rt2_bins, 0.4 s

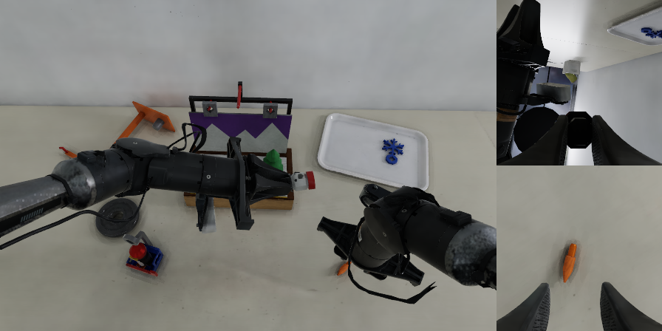R 281 -207 85, 11 -8 -99, -53 -85 1, 37. L 353 -60 212, 12 -93 -34, 98 16 -11, 18. Camera 91 -20 628, 58 2 -81, 4 -100 0

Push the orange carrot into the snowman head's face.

0 133 135 122 121 138 97 163 128 128 128 128 128 128 224
